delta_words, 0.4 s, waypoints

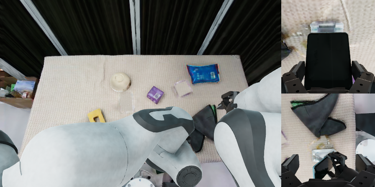R 255 532 125, -1 100 3, -6 3 -100, 85. L 123 761 133, 1 86 50, -100 -1 4, 70. Camera 860, -1 92 39, 100 1 0

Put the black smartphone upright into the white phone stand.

L down 14 near 3 tipnear 1 close 40
